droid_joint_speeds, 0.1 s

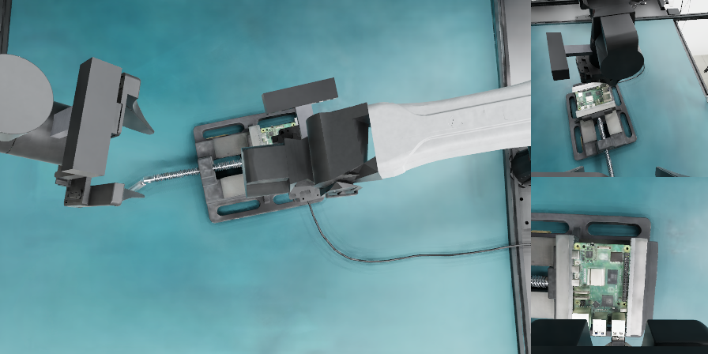R joints -1 115 95 -68 15 82, -43 -85 71, 25 6 -97, 24 -97 0, 11. L joints -1 72 73 -41 0 0, -38 129 232, -8 -75 -65, -99 10 0, 74. Camera -152 0 766, 18 -3 -98, 0 -100 3

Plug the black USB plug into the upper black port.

[-0.07, 0.03, 0.07, 0.01, -0.08, 0.03, 1.00, 0.00, 0.00, 0.00, 0.00, 0.00, 0.00, 0.00]
